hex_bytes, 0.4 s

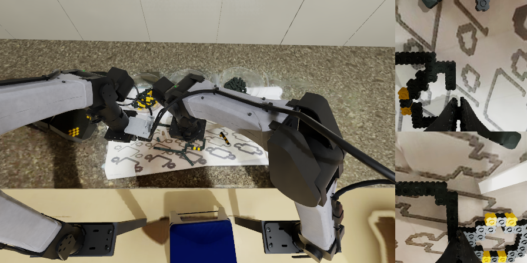R -14 552 219, 1 100 -1, 99 -1 -17, 0. L -201 552 218, 11 99 -10, -16 -8 -98, 5. Camera 575, 3 91 41, 100 -3 0

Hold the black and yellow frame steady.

800800800800800800FFF7DE80485F846801806FD6
